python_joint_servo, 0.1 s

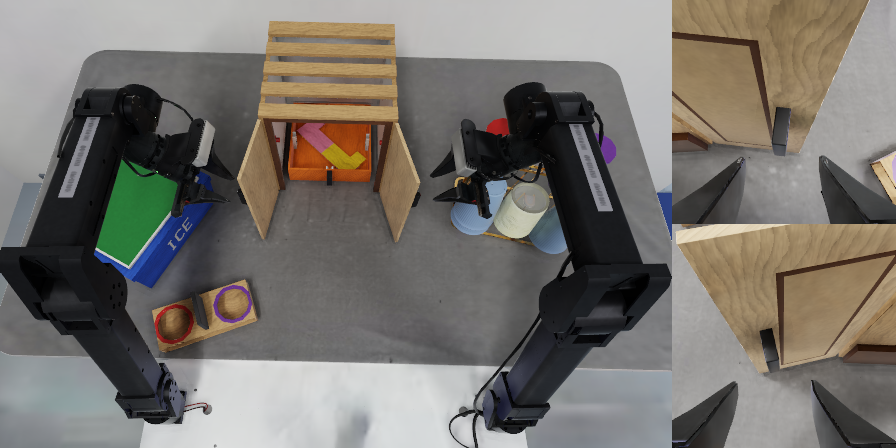R joints 3 109 108 -85 -40 -89, 366 -178 198, -1 64 -77, 100 3 1, 44. L joints 3 111 106 -87 41 97, 360 203 185, -3 -65 -76, -100 5 0, 44. Camera 1 1 855, 40 0 -92, 2 -100 1
right.servo_j([0.046, 1.907, 1.888, -1.486, -0.701, -1.546])
right.gripper.move(0.044)
left.servo_j([0.051, 1.930, 1.844, -1.516, 0.709, 1.684])
left.gripper.move(0.044)

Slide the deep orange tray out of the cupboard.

left.servo_j([0.065, 1.917, 1.845, -1.515, 0.711, 1.657])
